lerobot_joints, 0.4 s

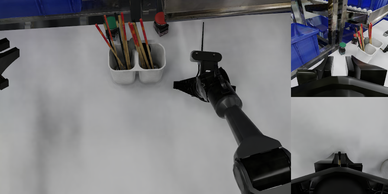R joints 16 128 -86 -6 39 25, 461 -185 15, 28 -1 -96, 8 100 1, 5. L joints 17 104 -81 -69 60 -91, 466 276 262, 65 -63 -44, -66 -75 9, 21. Camera 108 -30 1019, 31 0 -95, 1 -100 0
{"right_j1.pos": 16.3, "right_j2.pos": 128.1, "right_j3.pos": -86.2, "right_j4.pos": -6.4, "right_j5.pos": 39.5, "right_j6.pos": 25.0, "right_grip.pos": 5, "left_j1.pos": 17.2, "left_j2.pos": 103.7, "left_j3.pos": -81.1, "left_j4.pos": -68.9, "left_j5.pos": 59.5, "left_j6.pos": -91.5, "left_grip.pos": 24}

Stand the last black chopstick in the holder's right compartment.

{"right_j1.pos": 8.0, "right_j2.pos": 116.6, "right_j3.pos": -82.1, "right_j4.pos": 7.2, "right_j5.pos": 42.9, "right_j6.pos": 21.0, "right_grip.pos": 0, "left_j1.pos": 17.2, "left_j2.pos": 103.7, "left_j3.pos": -81.1, "left_j4.pos": -68.9, "left_j5.pos": 59.5, "left_j6.pos": -91.5, "left_grip.pos": 25}
